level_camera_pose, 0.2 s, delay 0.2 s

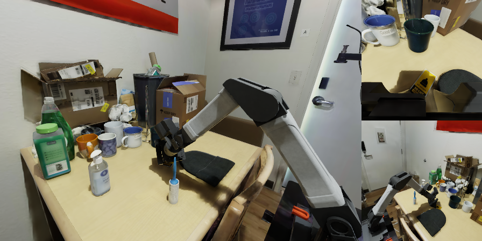R -27 409 614, -16 61 78, 96 -9 27, 64. Camera 425, 2 33 95, 100 -5 0
R493602404484561578596491527064

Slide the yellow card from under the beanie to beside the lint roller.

R490597400484565574595490529068
